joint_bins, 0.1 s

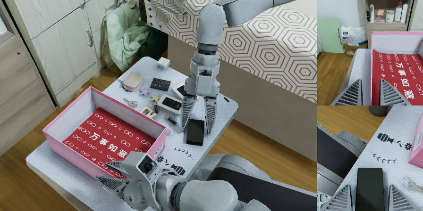R joints -4 -49 -91 -94 17 -7 65, 410 -49 23, -24 44 -87, 88 48 0, 70. L joints 100 11 -1 -144 -23 54 22, 496 251 100, 85 7 -53, 8 -100 0, 33. Camera 191 442 787, 37 -50 -78, -80 -60 0

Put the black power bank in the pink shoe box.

128 128 128 128 128 128 128 144 128 128 128 128 128 128 128 73
